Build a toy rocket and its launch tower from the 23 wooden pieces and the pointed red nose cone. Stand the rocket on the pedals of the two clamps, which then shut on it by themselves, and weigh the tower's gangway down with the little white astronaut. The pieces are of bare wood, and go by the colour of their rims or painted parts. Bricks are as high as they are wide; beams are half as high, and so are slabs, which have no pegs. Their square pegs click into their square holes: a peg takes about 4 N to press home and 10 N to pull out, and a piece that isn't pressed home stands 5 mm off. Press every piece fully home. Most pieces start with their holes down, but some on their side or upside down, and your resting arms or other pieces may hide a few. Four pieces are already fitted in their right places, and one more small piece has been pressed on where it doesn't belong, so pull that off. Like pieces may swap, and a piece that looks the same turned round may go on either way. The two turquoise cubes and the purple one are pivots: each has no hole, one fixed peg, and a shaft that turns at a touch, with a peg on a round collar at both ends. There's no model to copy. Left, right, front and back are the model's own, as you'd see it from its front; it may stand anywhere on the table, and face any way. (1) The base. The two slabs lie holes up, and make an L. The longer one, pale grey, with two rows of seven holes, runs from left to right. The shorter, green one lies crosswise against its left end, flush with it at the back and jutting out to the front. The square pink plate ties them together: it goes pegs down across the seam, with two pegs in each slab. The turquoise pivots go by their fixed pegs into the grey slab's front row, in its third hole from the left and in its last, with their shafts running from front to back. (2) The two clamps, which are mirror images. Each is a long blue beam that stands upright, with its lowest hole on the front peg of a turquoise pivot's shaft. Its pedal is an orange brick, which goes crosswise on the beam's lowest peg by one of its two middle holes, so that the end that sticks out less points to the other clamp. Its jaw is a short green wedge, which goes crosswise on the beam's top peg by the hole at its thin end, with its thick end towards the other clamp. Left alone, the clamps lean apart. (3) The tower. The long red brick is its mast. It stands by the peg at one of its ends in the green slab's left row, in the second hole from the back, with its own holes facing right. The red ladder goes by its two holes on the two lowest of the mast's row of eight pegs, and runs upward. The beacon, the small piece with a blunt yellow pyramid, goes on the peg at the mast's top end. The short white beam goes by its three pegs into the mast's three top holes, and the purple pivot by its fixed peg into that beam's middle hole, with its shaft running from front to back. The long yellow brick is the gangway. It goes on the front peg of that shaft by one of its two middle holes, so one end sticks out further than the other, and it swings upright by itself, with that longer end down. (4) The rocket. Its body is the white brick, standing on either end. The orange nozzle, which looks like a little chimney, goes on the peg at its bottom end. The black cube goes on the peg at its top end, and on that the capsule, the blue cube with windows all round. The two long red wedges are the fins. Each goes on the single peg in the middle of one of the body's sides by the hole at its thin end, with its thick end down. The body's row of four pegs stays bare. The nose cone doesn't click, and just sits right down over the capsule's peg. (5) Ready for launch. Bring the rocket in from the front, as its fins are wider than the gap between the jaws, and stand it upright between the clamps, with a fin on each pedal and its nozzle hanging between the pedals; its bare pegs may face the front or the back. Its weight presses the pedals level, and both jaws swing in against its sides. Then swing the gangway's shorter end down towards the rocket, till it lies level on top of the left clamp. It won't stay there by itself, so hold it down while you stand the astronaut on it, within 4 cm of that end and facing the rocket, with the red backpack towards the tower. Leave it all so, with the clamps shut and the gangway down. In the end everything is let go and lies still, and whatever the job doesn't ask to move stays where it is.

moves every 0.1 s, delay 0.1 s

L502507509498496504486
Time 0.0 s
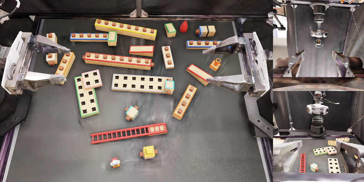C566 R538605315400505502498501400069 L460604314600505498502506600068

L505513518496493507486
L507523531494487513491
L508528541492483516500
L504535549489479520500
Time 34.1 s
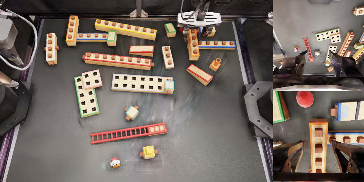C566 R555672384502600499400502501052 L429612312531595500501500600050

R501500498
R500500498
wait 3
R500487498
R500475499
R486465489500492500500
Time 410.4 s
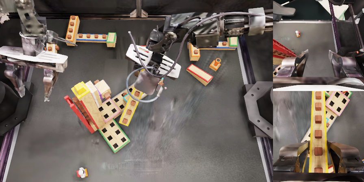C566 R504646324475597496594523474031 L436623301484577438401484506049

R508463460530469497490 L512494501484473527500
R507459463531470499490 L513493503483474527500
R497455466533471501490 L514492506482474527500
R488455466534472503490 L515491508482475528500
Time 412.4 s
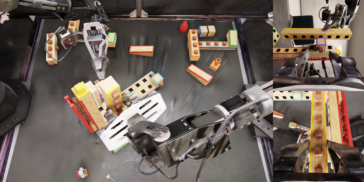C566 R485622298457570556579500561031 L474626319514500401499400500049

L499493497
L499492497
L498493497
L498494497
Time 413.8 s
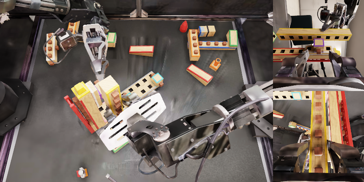C566 R485621298457570556579500561031 L474624315514499401500400501049

L503500488
L503500487
L502501489
L502501492
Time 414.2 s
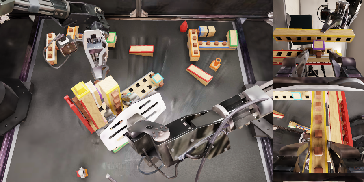C566 R485621298457570556579500561031 L475624311513499401500400501049

L502501493
L502501492
L502500491
L502501492
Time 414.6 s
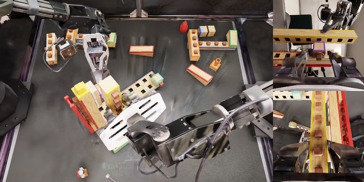C566 R485621298457570556579500561031 L475624308514499401501400501049

L501501495
L501501498
hold
hold
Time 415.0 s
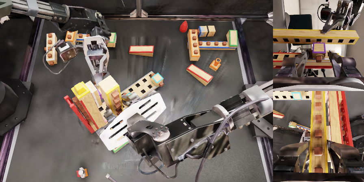C566 R485621298457570556579500561031 L476624306513499401501400501049

hold
hold
hold
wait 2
L500500500500501500460
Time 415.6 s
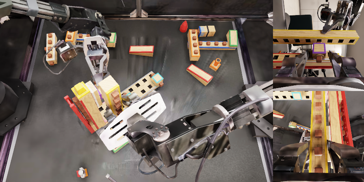C566 R485621298457570556579500561031 L476624306514500401500400500049

L500500500500500500460
L500500501500500500464
L500501500501501500470
L500501501501500500470
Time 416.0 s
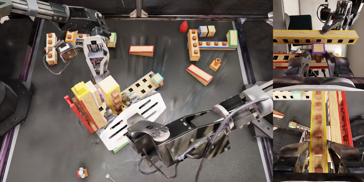C566 R485621298457570556579500561031 L476624306514499401500400501031

L500501500500500500470
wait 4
R500502500
R500502501
R500503501
R500503501
R501503502
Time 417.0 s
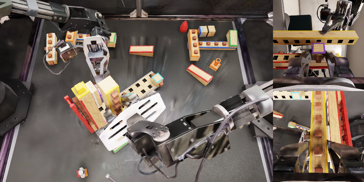C566 R484621298456570556579500562031 L476624306514499401499400501031

R501503502
R500503502
R500503503
R500502504
R499502503
R499503504
R499504503
R499502503
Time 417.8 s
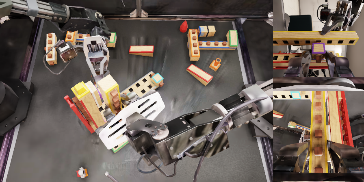C566 R484622298456570556579500561031 L476624306514499401499400501031

R499502502
R499502502
R499502502
R499502502
hold
R499500502
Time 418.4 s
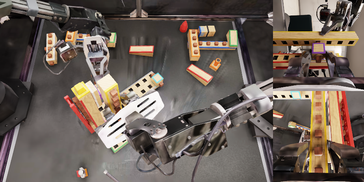C566 R484622299456570556579500561031 L476624306514499401499400501031

R499500501
R499501502
R498500501
R498500503
R498500502
R497498503
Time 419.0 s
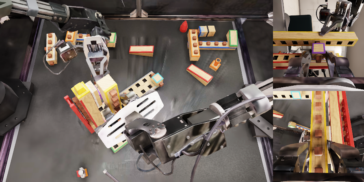C566 R483623299457570556579499562031 L476624306514499401499400501031

R497498504
R497498504
R497497504
R498497504
R498496504
R498496505
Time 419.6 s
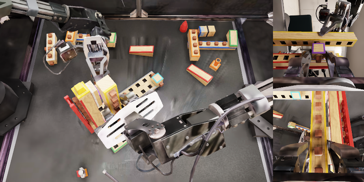C566 R483623299457571556579499562031 L476624306514499401499400501031

R498497505
R498498504
R499498504
R499499504
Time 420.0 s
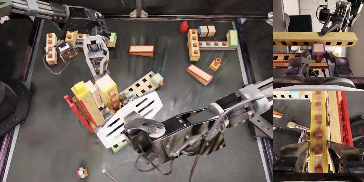C566 R483622299456571556578500562031 L476624306514499401499400501031

R500499503
R500499503
R500500500
hold
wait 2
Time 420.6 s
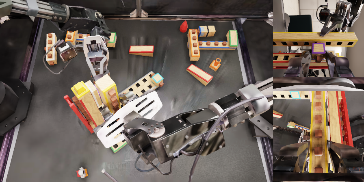C566 R483622299456570556579500562031 L476624306514499401499400501031

hold
R503500496
R505500493500499500490
R505500493
R507501491
R510502490
R510501490
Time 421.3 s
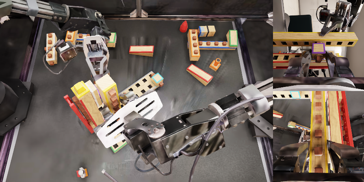C566 R483623299457570557579499561031 L476624307514499401499400501031

R509499489
R507496488
R506497491
R505496492
R504496493
R503496494
R503496494
R504495494
R504496494
R504496494
R504496495
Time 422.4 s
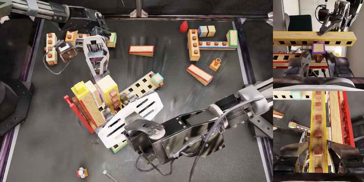C566 R483623299457570557579499561031 L476624306514499401499400501031

R503497495
R503500496
R502501495
R501501495
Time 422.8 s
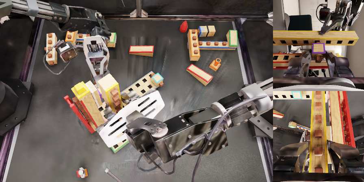C566 R484623300457570556579499561031 L476624306514499401499400501031

R501499496
R500500497
R500500496
R500500497
R500499497
R500500498
hold
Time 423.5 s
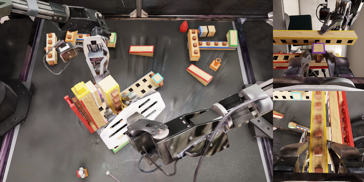C566 R484623299456571556578499562031 L476624306514499401499400501031

hold
hold
R500500501
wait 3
R499498502
R498498503
R498500502
R498499502
R498499503
R497500503
R497500504
R497499504
R497499505
R497499504
R497499505
R497499504
R497499504
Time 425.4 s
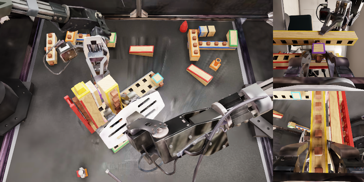C566 R484622299456571556578499562031 L476624306514499401499400501031

R498500502
R497500502
R497501503
R497501503
R497502504
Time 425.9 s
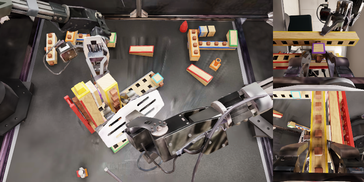C566 R484622299456571555578500562031 L476624306514499401499400501031

R497502505
R497501505
R497502506
R497502506
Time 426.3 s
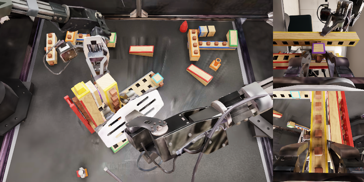C566 R483622299455571555578500563031 L476624306514499401499400501031

R498503506
R498503506
R498503505
R498502505
R498503504
R498503505
R498502505
R500500500500500500490
R500500500
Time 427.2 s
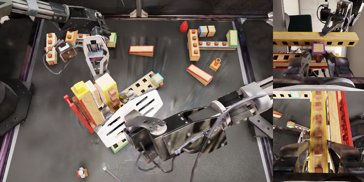C566 R483622299455571555578500563031 L476624307514499401499400501031

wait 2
R502500499
R503501496
R504500495
R506500494
R507500491
R506500492
R506501492
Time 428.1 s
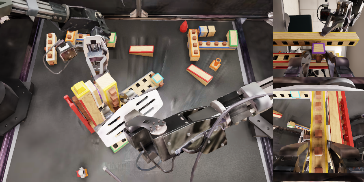C566 R483622300456570556578500562031 L476624306514499401499400501031

R506501491
R506501491
R506501491
R505500491
R505499492
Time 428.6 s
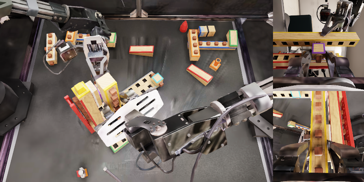C566 R483622300456570556579500562031 L476624306514499401500400501031

R503499493
R501497496
R501497498
R500497499
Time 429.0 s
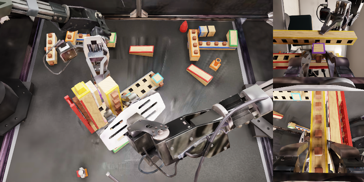C566 R484622298456571555578500562031 L476624306514499401500400501031

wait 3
R498500501500501500490
R497502504
R494503507500502500490
R494502507
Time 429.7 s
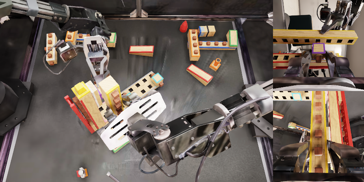C566 R485622298456571555578500562031 L476624306514499401500400501031

R494503505
R495503506
R495505506
R496506506
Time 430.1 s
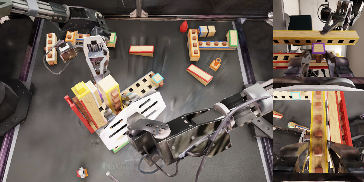C566 R484621298456571555578501562031 L476624306514499401500400501031

R496506505
R496505505
R498504503
R499502502
